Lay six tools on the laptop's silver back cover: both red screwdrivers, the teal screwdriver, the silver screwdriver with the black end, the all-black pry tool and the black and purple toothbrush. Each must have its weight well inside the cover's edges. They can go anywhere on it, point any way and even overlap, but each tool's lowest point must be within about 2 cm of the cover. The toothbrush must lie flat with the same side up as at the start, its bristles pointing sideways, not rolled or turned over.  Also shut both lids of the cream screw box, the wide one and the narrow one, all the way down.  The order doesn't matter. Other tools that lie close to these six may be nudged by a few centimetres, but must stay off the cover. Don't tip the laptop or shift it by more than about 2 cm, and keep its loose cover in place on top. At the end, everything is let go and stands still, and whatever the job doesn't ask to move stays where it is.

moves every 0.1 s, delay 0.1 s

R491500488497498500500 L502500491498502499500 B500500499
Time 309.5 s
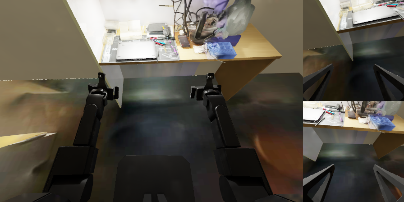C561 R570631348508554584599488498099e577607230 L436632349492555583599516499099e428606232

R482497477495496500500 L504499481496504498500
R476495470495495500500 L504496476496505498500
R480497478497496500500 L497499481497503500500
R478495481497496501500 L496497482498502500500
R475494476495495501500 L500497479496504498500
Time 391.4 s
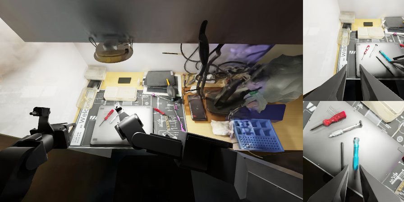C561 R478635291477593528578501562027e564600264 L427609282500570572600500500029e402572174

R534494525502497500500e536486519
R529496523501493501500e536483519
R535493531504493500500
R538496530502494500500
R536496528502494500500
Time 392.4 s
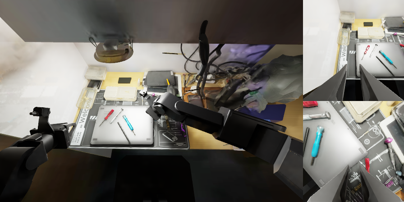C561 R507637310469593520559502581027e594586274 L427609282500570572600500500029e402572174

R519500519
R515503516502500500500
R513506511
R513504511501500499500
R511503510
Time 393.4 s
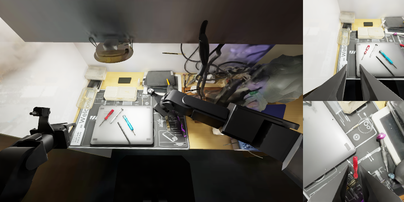C561 R513643315469593520557501582027e599583275 L427609282500570572600500500029e402572174

R502498503
R502498503
R502498503
R502498503
R502498503
R502498503
R502498503
R501498502
R500499502
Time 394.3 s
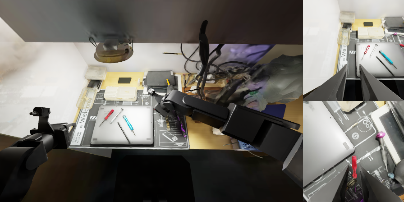C561 R514643316470593520557501582027e599583275 L427609282500570572600500500029e402572174

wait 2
R500502500500499501500
R499505500
R502508500500499500500
R502510499
R502510499
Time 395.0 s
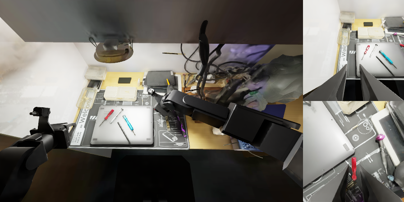C561 R513644317467592521555500583027e599583275 L427609282500570572600500500029e402572174

R501510497
R500510496
R499511495
R499511495
R498512494
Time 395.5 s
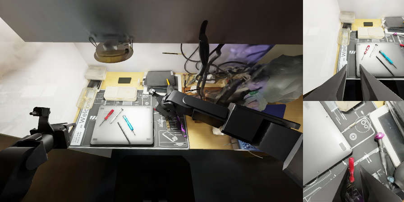C561 R515646318468592522556499583027e599583275 L427609282500570572600500500029e402572174

R497509494
R498508494
R499508494
R499508494
R498508494
R500508494
R501508495
R501508495
R501508495
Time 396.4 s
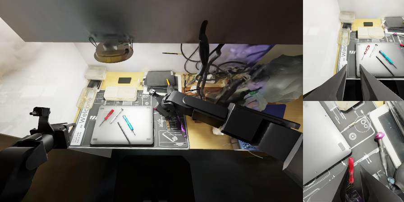C561 R515647318468592522555499583027e599583275 L427609282500570572600500500029e402572174

R499504495
R496499497
R496497499
R496498499
R496498499
R497498499
R497499499
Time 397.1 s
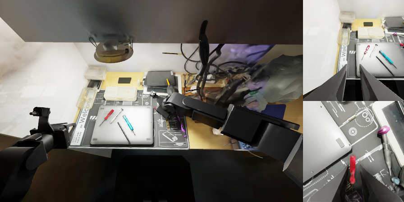C561 R516649317469593521555500583027e599583275 L427609282500570572600500500029e402572174

R498499499
hold
hold
hold
hold
R500500501500500500473
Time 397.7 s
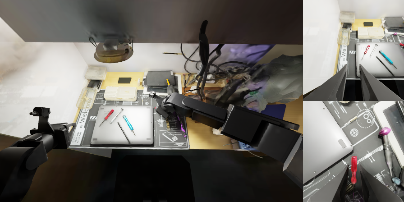C561 R515648316469593521555500583027e599583275 L427609282500570572600500500029e402572174

R500500500500500500473
R500500501500500500487
R500500501500500500490
R500500501500500500490
R500500501500500500490
R500486501
R500471501
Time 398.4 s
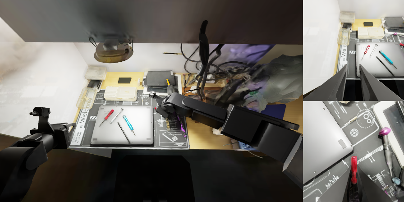C561 R515648316470593520555500583012e599584275 L427609282500570572600500500029e402572174

R490462499501502502490
R482462499502505502490
R473475496503507501490
R461485491503507502490
R457494483500506503490
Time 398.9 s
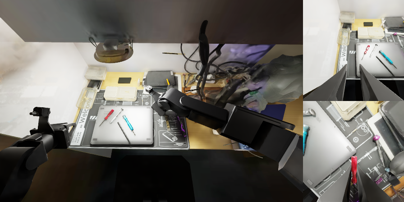C561 R506635315472593526565499576012e593586275 L427609282500570572600500500029e402572174

R462502478498506501490
R467505480498508500490
R465503483500508500490
R465505483499507500490
R469508483498506499490
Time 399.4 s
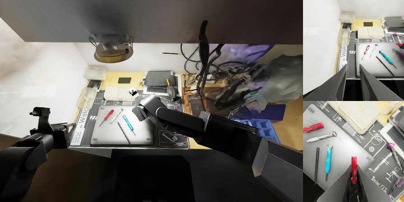C561 R490634307474592529575500566012e577593274 L427609282500570572600500500029e402572174

R476508487499506499490
R483507490499505499490
R491512493499503498490
R496516496
R500517497500501498490
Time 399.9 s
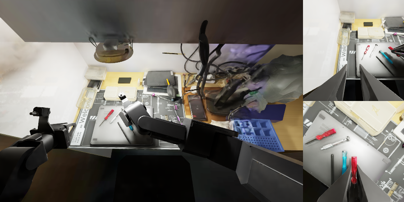C561 R479635302476592530580501560012e564596271 L427609282500570572600500500029e402572174

R501515497
R499512497499501499490e497499503
R499511498e498498504
R501510500
R502508504
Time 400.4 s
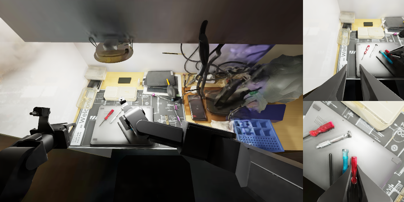C561 R479641300477593530581501558012e563597270 L427609282500570572600500500029e402572174

R502507503
R502504503
R501503502
R501502502
R501502502
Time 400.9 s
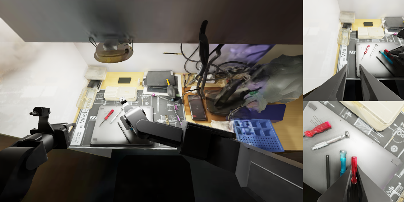C561 R479643301478593530581501558012e563597270 L427609282500570572600500500029e402572174

hold
hold
hold
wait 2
R500500500500500500514
R500500500500500500511
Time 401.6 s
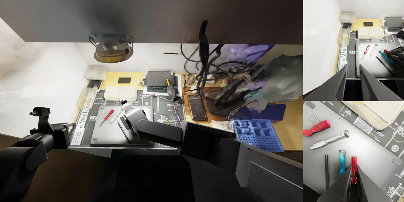C561 R479643301478593530582501558013e563597270 L427609282500570572600500500029e402572174

R500500500500500500510
hold
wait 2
R501485500
R502471500
R514470503503502502500
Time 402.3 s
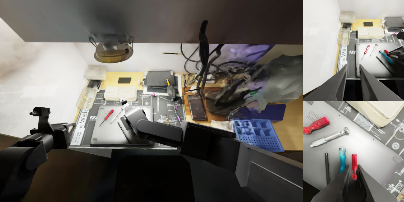C561 R480640300480594527582501558022e565597270 L427609282500570572600500500029e402572174

R530482502503505502500
R538496497501506500500
R544504497500507498500
R541504492499507500500e534500492
R539503491500506500500e534499492
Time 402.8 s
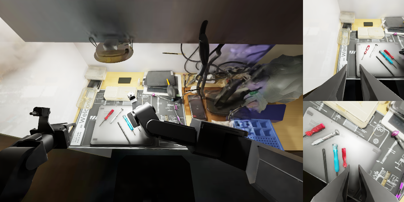C561 R492633300480592533587501549022e574595270 L427609282500570572600500500029e402572174

R543505491500505499500
R542504492500506499500
R541505489499507500500
R541504492499507500500
R543503492499507500500e535494487
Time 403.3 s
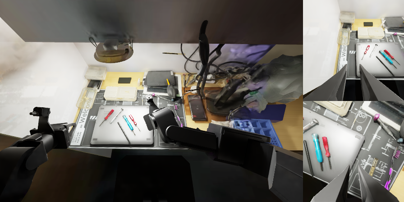C561 R510634298484592535591501541022e589594266 L427609282500570572600500500029e402572174

R543503492499507499500e534493487
R543503492500506499500
R541503490500507500500
R542504488498507500500
R541503491499507499500
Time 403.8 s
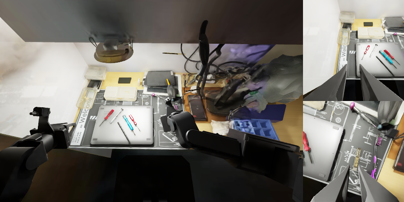C561 R528635296487592536595501531022e603592259 L427609282500570572600500500029e402572174

R539502493499507499500
R533503492499506500500
R529502493499505499500
R522507493499503499500
R515510495
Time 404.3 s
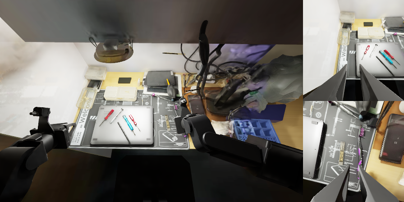C561 R540635295490592537597501523022e612589253 L427609282500570572600500500029e402572174

R514512494499502499500
R515512495498503498500
R516511496499503498500
R513511496
R512513494498501498500
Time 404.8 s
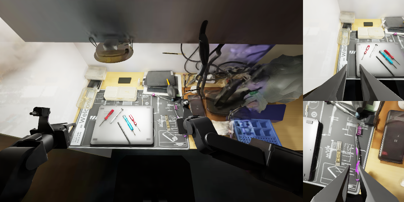C561 R542639294490592538598502521022e614589249 L427609282500570572600500500029e402572174

R510513496498501498500
R510510497499501498500
R509507496
R508505495
R508505496
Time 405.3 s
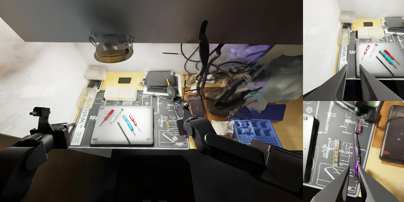C561 R542641294490592538598502521022e614590248 L427609282500570572600500500029e402572174

R508505496
R508505496
R507504497
R505502499
R503501500
hold
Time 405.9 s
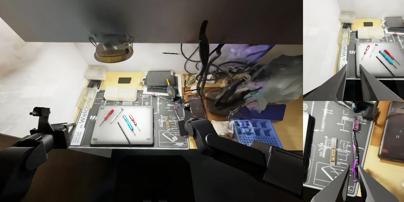C561 R544642294491592537598501521022e615589247 L427609282500570572600500500029e402572174

hold
hold
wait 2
R500503500500500500511
R501506501500500500511
R501508500500500499506
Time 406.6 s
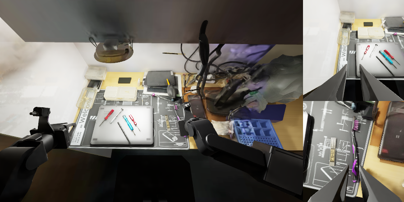C561 R545643294491592537598501521031e615589247 L427609282500570572600500500029e402572174

R501507500
R498507500
R497506499
R496506499
R495506500
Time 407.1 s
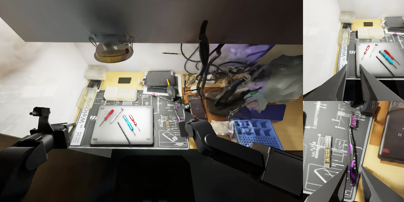C561 R546646294493592537598499520031e615590246 L427609282500570572600500500029e402572174

R496506500
R496506499
R496504499
R495502500
R495500501
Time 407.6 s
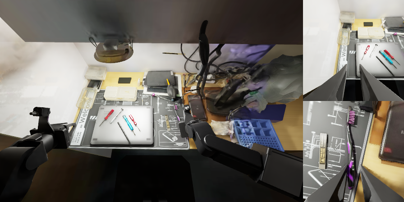C561 R547648294494593537598498520031e615590245 L427609282500570572600500500029e402572174

R494499500
R494499500
R494499500
R494499500
R494499500
R496499500
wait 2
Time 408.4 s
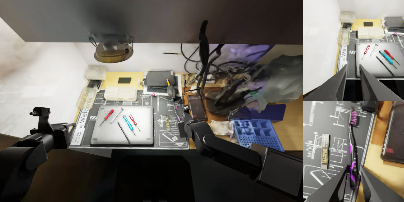C561 R546648294493593537598499520031e614590245 L427609282500570572600500500029e402572174

hold
R500500500500500500469
R500500500500500500469
R499500500500500500483
R500500500500500500486
R499500501500500501486
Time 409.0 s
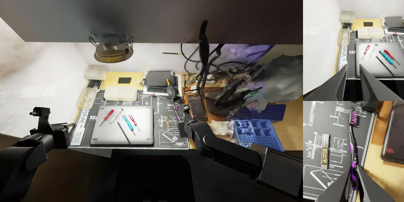C561 R546648294493593537598499520015e614590246 L427609282500570572600500500029e402572174

R499500501500500500486
R500485500
R499470500
R483469504502495502490
R470475510503492502490
R473485508502493500490
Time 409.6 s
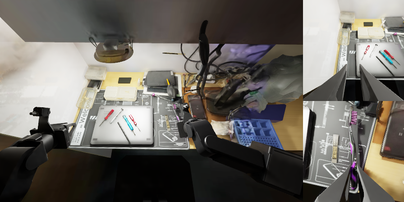C561 R542640292492594534597499524015e612590249 L427609282500570572600500500029e402572174

R464491505502492501490
R463495505502491501490
R462498506502490500490
R464499508502491499490
R465499507502491499490
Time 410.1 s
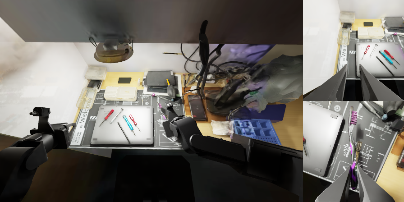C561 R523638292485593533592501538015e601593258 L427609282500570572600500500029e402572174

R464499507502491499490
R464499507501491499490
R466499508502491499490
R471499508502493500490
R479501507501495499490
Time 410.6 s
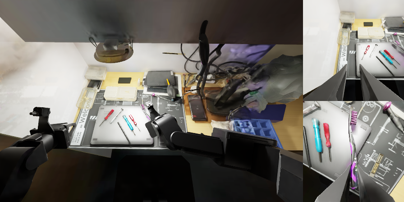C561 R505638292479593531585502552015e589595265 L427609282500570572600500500029e402572174

R485504506501496499490
R488506507501497499490
R491507506501497499490
R491505506501497499490
R493504506
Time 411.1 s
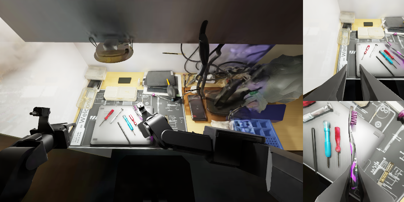C561 R499640292478593529582502557015e583596267 L427609282500570572600500500029e402572174

R496502506
R498504505
R501506505
R501508504
R501507503
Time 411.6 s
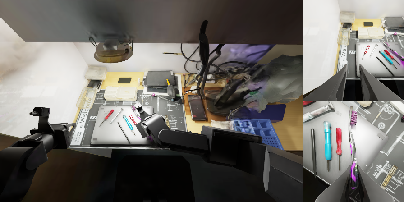C561 R497642293478593530582501558015e581596267 L427609282500570572600500500029e402572174

R501505502
R500502502
R500501502e500497505
R500501502
R500500503
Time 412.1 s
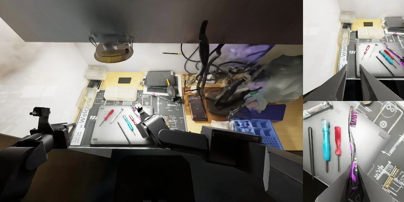C561 R497644292478593529581501558015e581596267 L427609282500570572600500500029e402572174

R501498506
R500499504
hold
hold
hold
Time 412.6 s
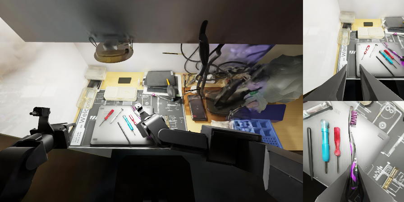C561 R497643293478593530581500558015e581596268 L427609282500570572600500500029e402572174

hold
hold
hold
R500500500500500500516
R500500500500500500516
R500500500500500500514
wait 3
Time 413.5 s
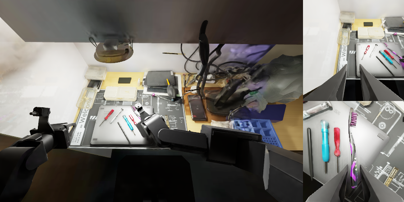C561 R497643293478593530581500558029e581595269 L427609282500570572600500500029e402572174

hold
R500488499
R500475499
R502462500504498503500
R507459498505498504500
R517462490505499504500
R528465490506500504500
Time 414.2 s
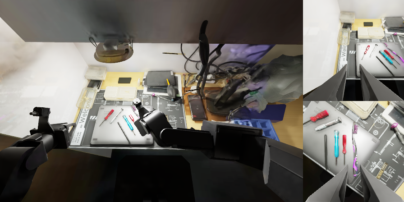C561 R498627292475591533581501558029e584592272 L427609282500570572600500500029e402572174

R531466488506500504500e533486503
R529464488507499505500e531484504
R517476492505498503500
R510492495
R504501499
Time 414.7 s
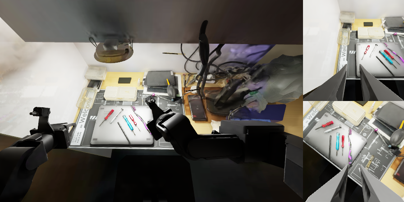C561 R507615288470587540581501559029e593588273 L427609282500570572600500500029e402572174

R503501500
R504501500
R504501500
R504501500
R503501500
R503501499
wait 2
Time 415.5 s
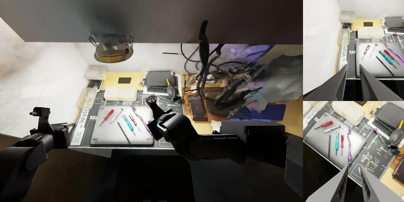C561 R508615288470586540581501559029e593588273 L427609282500570572600500500029e402572174

hold
hold
hold
hold
hold
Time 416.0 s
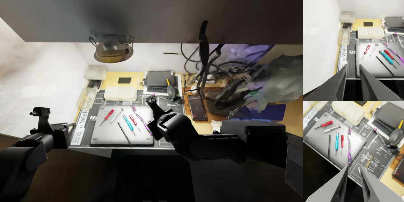C561 R508615288470586541581501559029e594588273 L427609282500570572600500500029e402572174

hold
hold
hold
hold
hold
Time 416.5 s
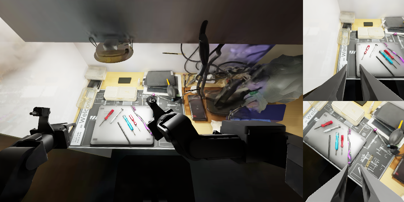C561 R508615288470586541581501559029e594588273 L427609282500570572600500500029e402572174

hold
hold
hold
hold
hold
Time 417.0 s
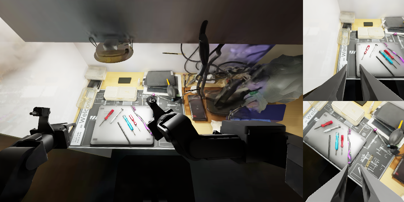C561 R508615288470586541581501559029e594588273 L427609282500570572600500500029e402572174

done
